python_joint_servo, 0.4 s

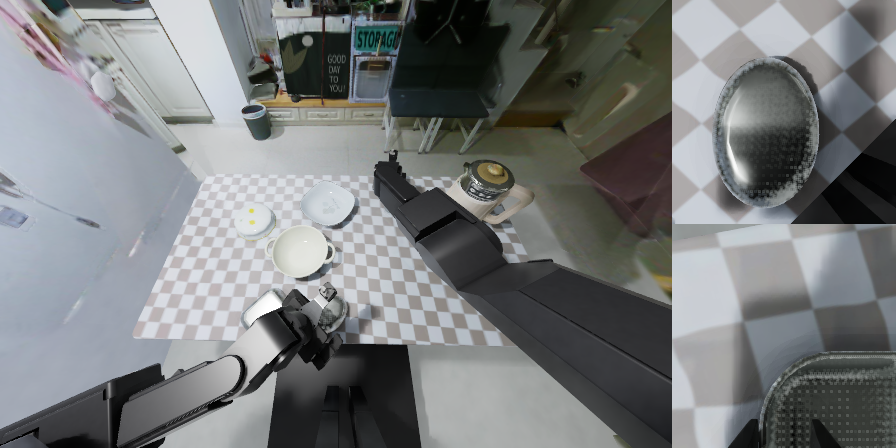R joints -42 -3 32 -34 -18 -38 53, 704 -161 36, 36 -28 -89, -27 -94 19, 22. L joints -9 -35 -60 128 14 22 -66, 255 68 104, 24 -36 -90, -69 -72 10, 100. Torso joints 29. Base. Camera 219 26 615, 50 2 -87, 2 -100 -1
right.servo_j([-0.738, -0.048, 0.550, -0.601, -0.317, -0.662, 0.923])
right.gripper.move(0.022)
left.servo_j([-0.149, -0.607, -1.048, 2.226, 0.247, 0.387, -1.147])
left.gripper.move(0.100)
torso.move(0.029)
base.move(0.000, 0.000, 0.000)

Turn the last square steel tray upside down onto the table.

right.servo_j([-0.747, -0.052, 0.594, -0.600, -0.365, -0.675, 0.916])
right.gripper.move(0.000)
left.servo_j([-0.061, -0.636, -0.878, 2.207, 0.740, 0.311, -1.026])
